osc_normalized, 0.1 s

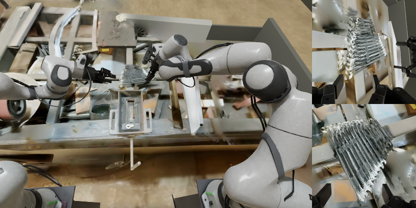R 677 -78 353, 21 36 -91, 93 -35 8, 88. L 646 142 342, 17 -83 -53, -10 -55 83, 56. Camera -16 -14 1152, 51 -11 -85, -6 -99 9

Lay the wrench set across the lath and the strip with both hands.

[0.000, -0.002, 0.000, 0.000, -0.004, -0.003, -1.00, 0.001, -0.001, -0.020, 0.000, 0.000, 0.000, -0.26]
